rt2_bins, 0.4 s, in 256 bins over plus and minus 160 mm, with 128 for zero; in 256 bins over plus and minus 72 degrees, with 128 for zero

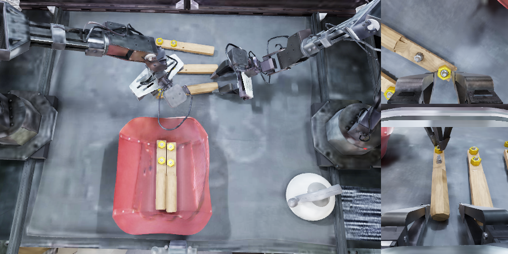R 151 -92 22, -11 84 -53, 99 12 -1, 40. L 117 72 38, -2 -4 -100, -65 76 -2, 18. Camera -246 -27 831, 30 1 -95, 3 -100 0

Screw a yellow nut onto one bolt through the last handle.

0 128 128 128 128 128 128 95 129 127 128 127 128 58 255
